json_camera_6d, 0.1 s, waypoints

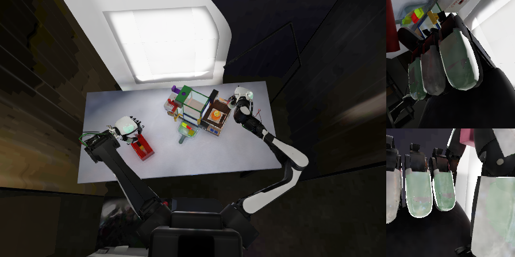R 212 -143 1115, -68 -12 73, -48 82 -31, 12, tips 45 96 71, 49 57 75, 24 79 11, 36 79 -5, 51 78 -21. L -298 40 1078, 54 48 69, 49 -85 21, 18, tips 20 -98 67, 22 -51 69, 16 -78 7, 32 -76 -5, 50 -74 -17. Camera 1191, 1 -35 -94
{"right": {"position": [0.212, -0.143, 1.115], "rotation": [0.556, 0.562, 0.613, -0.484, 0.818, -0.311], "gripper": 0.012, "thumb": [0.045, 0.096, 0.071], "index": [0.049, 0.057, 0.075], "middle": [0.024, 0.079, 0.011], "ring": [0.036, 0.079, -0.005], "little": [0.051, 0.078, -0.021]}, "left": {"position": [-0.298, 0.040, 1.078], "rotation": [-0.689, -0.224, 0.690, 0.485, -0.849, 0.210], "gripper": 0.018, "thumb": [0.020, -0.098, 0.067], "index": [0.022, -0.051, 0.069], "middle": [0.016, -0.078, 0.007], "ring": [0.032, -0.076, -0.005], "little": [0.050, -0.074, -0.017]}}

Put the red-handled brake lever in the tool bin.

{"right": {"position": [0.212, -0.143, 1.115], "rotation": [0.558, 0.559, 0.614, -0.482, 0.820, -0.309], "gripper": 0.000, "thumb": [0.045, 0.096, 0.071], "index": [0.049, 0.057, 0.075], "middle": [0.024, 0.079, 0.011], "ring": [0.036, 0.079, -0.005], "little": [0.051, 0.078, -0.021]}, "left": {"position": [-0.300, 0.061, 1.071], "rotation": [-0.712, -0.252, 0.656, 0.512, -0.826, 0.238], "gripper": 0.000, "thumb": [0.020, -0.098, 0.067], "index": [0.022, -0.051, 0.069], "middle": [0.016, -0.078, 0.007], "ring": [0.032, -0.076, -0.005], "little": [0.050, -0.074, -0.017]}}
